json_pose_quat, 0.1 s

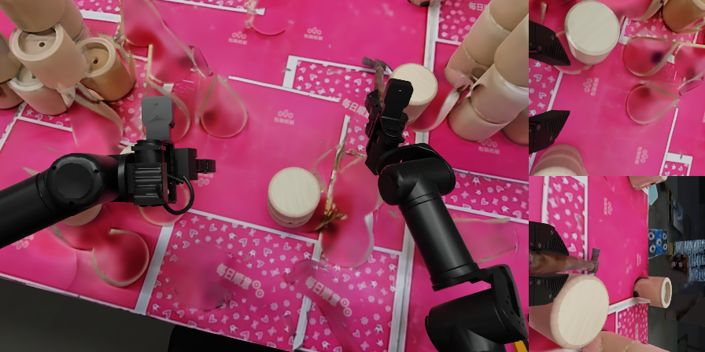R 749 -216 140, 82 -5 -57, -7 -100 0, 25. L 460 201 245, 30 6 -95, 19 -98 0, 62. Camera 214 5 1021, 31 5 -95, 14 -99 0
{"right": {"position": [0.749, -0.216, 0.140], "rotation": [0.015, 0.885, -0.030, 0.464], "gripper": 0.025}, "left": {"position": [0.460, 0.201, 0.245], "rotation": [0.016, -0.984, -0.092, -0.152], "gripper": 0.062}}

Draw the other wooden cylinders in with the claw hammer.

{"right": {"position": [0.753, -0.220, 0.137], "rotation": [0.026, 0.881, -0.041, 0.471], "gripper": 0.000}, "left": {"rotation": [0.016, -0.984, -0.093, -0.152]}}
